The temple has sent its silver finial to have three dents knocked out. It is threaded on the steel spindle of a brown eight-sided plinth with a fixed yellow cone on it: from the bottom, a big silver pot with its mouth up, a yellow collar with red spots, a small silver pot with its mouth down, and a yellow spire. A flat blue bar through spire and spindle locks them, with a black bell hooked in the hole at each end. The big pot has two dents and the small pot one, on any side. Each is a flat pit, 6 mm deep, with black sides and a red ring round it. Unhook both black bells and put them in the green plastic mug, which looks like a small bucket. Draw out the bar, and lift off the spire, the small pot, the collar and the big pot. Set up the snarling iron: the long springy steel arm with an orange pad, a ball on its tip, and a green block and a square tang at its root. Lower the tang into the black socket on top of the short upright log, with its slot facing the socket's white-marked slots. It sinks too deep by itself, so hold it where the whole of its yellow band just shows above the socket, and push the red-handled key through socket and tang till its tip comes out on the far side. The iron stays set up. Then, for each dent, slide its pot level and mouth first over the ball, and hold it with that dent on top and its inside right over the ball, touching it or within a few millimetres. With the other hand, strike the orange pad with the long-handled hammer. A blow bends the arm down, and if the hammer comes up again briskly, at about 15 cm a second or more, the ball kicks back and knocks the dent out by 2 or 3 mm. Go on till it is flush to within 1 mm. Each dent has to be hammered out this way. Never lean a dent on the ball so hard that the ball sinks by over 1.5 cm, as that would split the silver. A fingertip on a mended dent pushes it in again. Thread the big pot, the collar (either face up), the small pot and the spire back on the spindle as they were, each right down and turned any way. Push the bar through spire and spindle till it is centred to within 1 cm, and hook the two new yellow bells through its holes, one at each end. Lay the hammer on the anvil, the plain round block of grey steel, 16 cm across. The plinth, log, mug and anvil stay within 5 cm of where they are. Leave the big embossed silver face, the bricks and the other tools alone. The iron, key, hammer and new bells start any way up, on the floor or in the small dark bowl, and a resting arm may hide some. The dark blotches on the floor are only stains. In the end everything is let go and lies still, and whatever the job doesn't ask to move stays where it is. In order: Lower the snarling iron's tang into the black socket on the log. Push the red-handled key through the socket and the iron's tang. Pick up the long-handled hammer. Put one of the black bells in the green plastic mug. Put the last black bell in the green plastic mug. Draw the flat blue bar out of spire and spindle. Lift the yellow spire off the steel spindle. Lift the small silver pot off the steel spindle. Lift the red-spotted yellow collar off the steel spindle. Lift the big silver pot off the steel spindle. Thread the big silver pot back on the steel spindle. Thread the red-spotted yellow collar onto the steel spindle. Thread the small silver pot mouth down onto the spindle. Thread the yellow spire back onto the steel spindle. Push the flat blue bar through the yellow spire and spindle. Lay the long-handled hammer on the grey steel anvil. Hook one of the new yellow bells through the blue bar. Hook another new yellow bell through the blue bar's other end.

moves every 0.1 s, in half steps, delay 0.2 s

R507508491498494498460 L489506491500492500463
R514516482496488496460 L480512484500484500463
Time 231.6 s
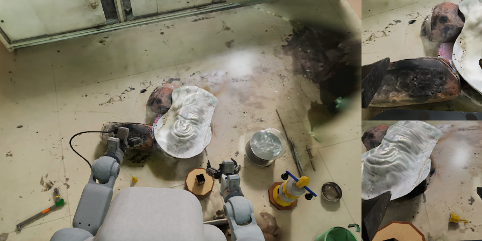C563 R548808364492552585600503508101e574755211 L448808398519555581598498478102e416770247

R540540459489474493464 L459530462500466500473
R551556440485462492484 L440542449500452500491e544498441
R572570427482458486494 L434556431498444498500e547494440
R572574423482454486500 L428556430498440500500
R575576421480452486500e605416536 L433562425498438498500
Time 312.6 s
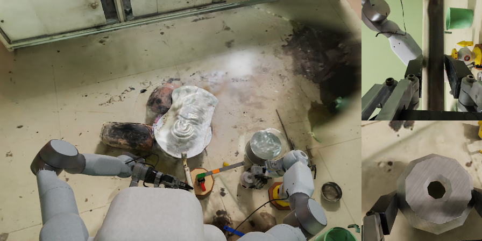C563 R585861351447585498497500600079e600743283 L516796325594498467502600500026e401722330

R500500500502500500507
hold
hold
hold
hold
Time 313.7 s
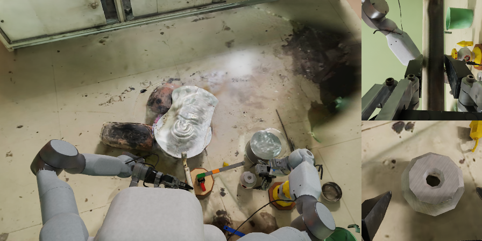C563 R592849351446584501500499600101e607739276 L516796325594498467502600500026e401722330

R536382518519542528500
R533380522520546532500
R534384514520548532500e542440411
R538388512520548530500e538430409
R552420480513550525500
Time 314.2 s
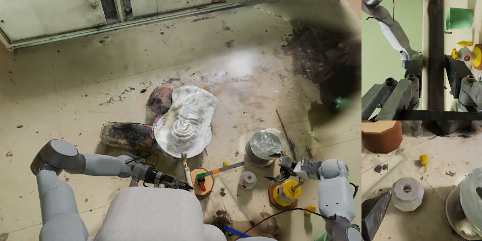C563 R602817359433562541543487589101e619725256 L516796325594498467502600500026e401722330

R564444458511552523500
R576478427506554519500
R583498416502556516500
R579520400497558512500
R571528399495558511500e499444452
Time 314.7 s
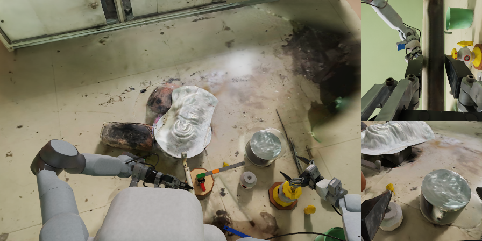C563 R623801351455543578584492553101e625706235 L516796325594498467502600500026e401722330

R533562402491556511500e481500420
R514576416495562509500
R482586432495556507500
R463594442494552505500e442584412
R466568464496536504500e443578426
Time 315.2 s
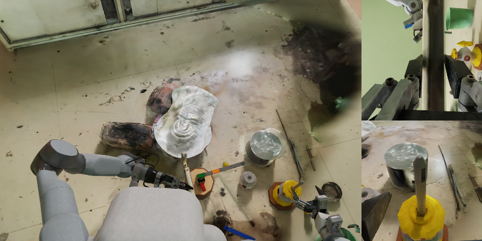C563 R636817328500545589600498501101e622702221 L516796325594498467502600500026e401722330

R476540481499524506500
R496510500502510502500
R492504501
hold
hold
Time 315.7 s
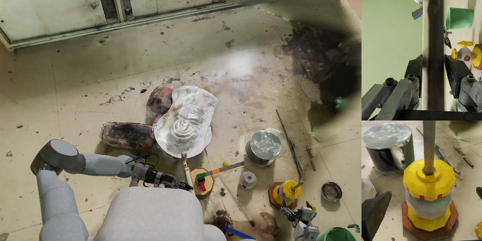C563 R631827323516547587598500482101e614713210 L516796325594498467502600500026e401722330

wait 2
R501506508
R502512518
R504518532500498500500
R505522540
R509522539e485544510
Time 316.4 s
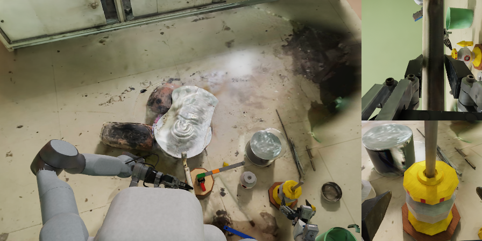C563 R631829326515547587599500483101e613717211 L516796325594498467502600500026e401722330

R506522536e485542510
R509518529
R507512525
R503508510
R502504502
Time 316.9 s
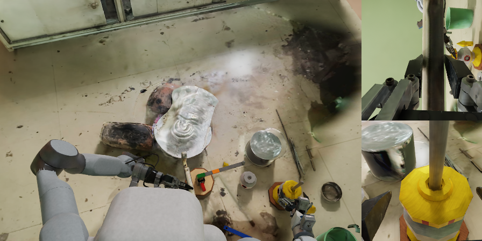C563 R633833335515547587599500483101e611724214 L516796325594498467502600500026e401722330

R502504500498498500460
R500502500498500500460
R502500500500500500460
R498500500500500500460
R500500500500500500460
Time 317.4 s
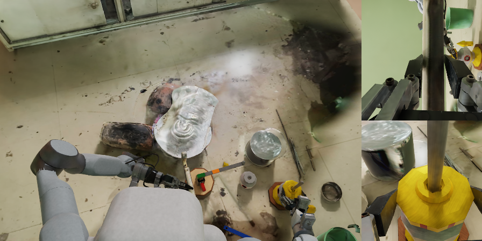C563 R633834335515547587599500483084e611725215 L516796325594498467502600500026e401722330

R500500500500500500460
R500488500
R500474500
R498460500
R498454502
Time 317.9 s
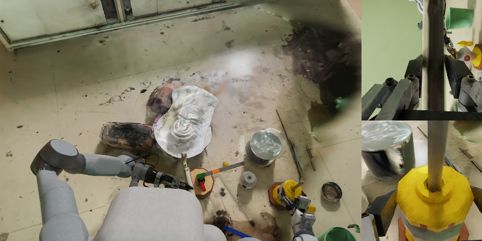C563 R633832335515547587599500483084e612722215 L516796325594498467502600500026e401722330

R498440502
R498426502
R498420502
R496418502e512432484
R496418502e503438477
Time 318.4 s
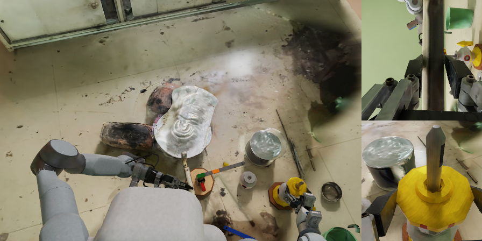C563 R633817335515548587599500483084e617709213 L516796325594498467502600500026e401722330

R496416502
R496414502
R498410502
R485434457502504500490
R471454419502510500490
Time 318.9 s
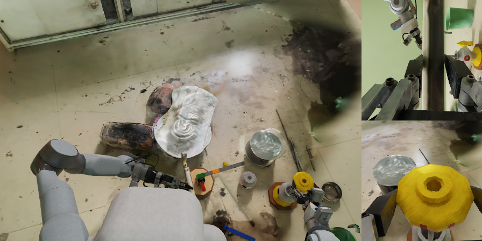C563 R633797334515548586599500483084e615695205 L516796325594498467502600500026e401722330

R467500389500514500490e429484411
R472520393502514500490e431498425
R484554395500514502490
R495572404500514502490
R511592418500516500490
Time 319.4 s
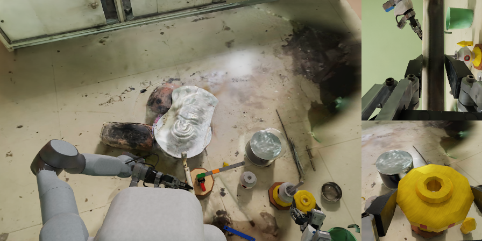C563 R627797309524547585596500473084e601693188 L516796325594498467502600500026e401722330

R520604429500516500490
R531614454500514500490e459602493
R541620471500514500490e454618501
R549620490502516498490
R553618502500514498490
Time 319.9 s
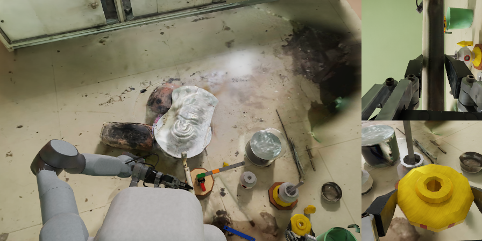C563 R631824294534548581592501461084e593711186 L516796325594498467502600500026e401722330

R551618506500514500490
R553616504500514498490e458616555
R540600499500512498490e457598549
R532580496500510500490
R522560499
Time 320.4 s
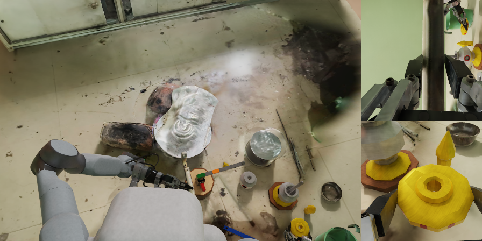C563 R642853294543548577587500451084e585737196 L516796325594498467502600500026e401722330

R510552499
R506536497
R504522498e478526515
R504508500e481516506
R508500499
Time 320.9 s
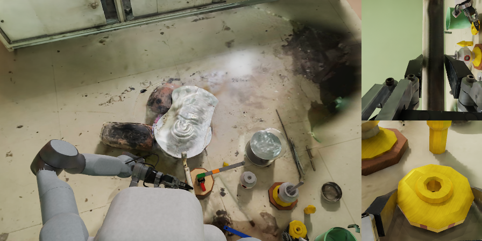C563 R643865294543548576587500451084e581748204 L516796325594498467502600500026e401722330

R508500499
R506500499
R506500499
hold
hold
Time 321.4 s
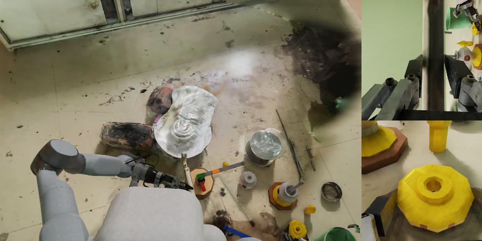C563 R644865294544547576587500450084e579750205 L516796325594498467502600500026e401722330

hold
hold
R500500500500500500518
R500500500500500500518
R500500500500500500516
R498500500500500500506
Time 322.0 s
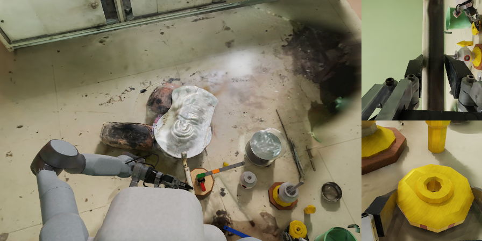C563 R644865294544547576586500450096e579750205 L516796325594498467502600500026e401722330

hold
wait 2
R493492489
R485484478
R471462457498504500500
R457444444496508500500
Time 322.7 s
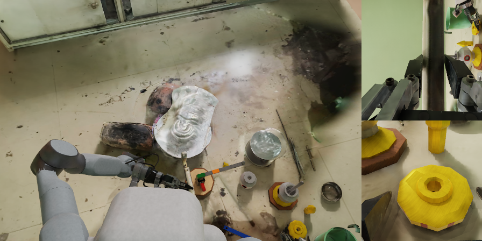C563 R643864292544547576586500450101e577746201 L516796325594498467502600500026e401722330

R446420472484522504500e461428410
R448400506476538505500e453436423
R446370553480542504500
R447372560477544507500
R446384575482548502500
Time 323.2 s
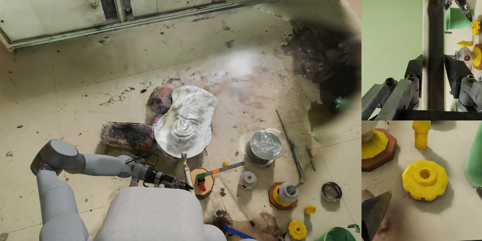C563 R634846284561561550570489429101e569739188 L516796325594498467502600500026e401722330

R448392591489548495500
R451444614506542483500
R460488629521536471500e466618639
R465550615527522471500e487588634
R480572607530510464500
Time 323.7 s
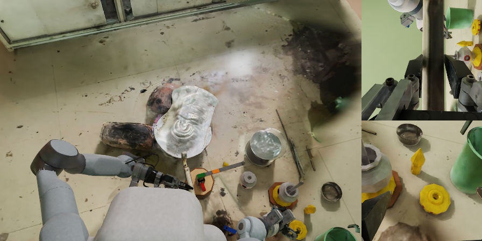C563 R624826304582554517531481407101e556756204 L516796325594498467502600500026e401722330

R484588584526508465500
R485584580524506467500e482546643
R492564555516504478500e499528613
R496542533506502485500
R497522512503500492500
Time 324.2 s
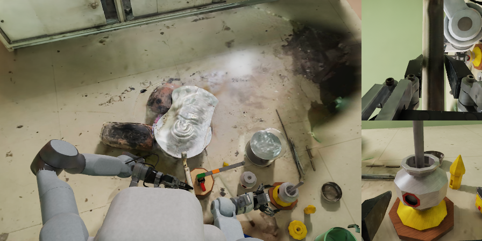C563 R621840327595523521521500402101e552771234 L516796325594498467502600500026e401722330

R496512502
R500504498
hold
hold
R512504503500502500500
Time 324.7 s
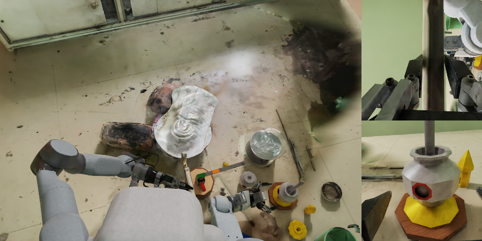C563 R621843328596519520521500402101e552772243 L516796325594498467502600500026e401722330

R527508505500504500500
R544508511
R553508510500504500500
R555508508
R551508508
R543508505
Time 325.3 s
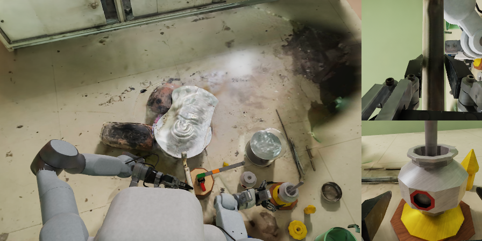C563 R630846331596519518519500402101e554772247 L516796325594498467502600500026e401722330

R535508504
R520504502e518496514
R508500501e515498508
R502498502500500500460
R500498502500502500460
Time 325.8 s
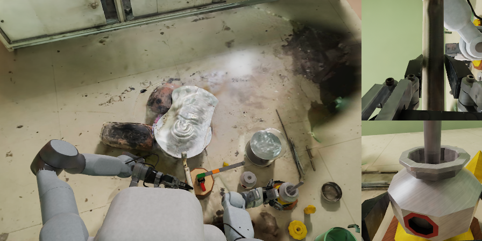C563 R637847331597519518518500402101e558772251 L516796325594498467502600500026e401722330

R502498502500502500460
R500498500500500500460
R500498500500500500460
R500498500500500500460
R502486500
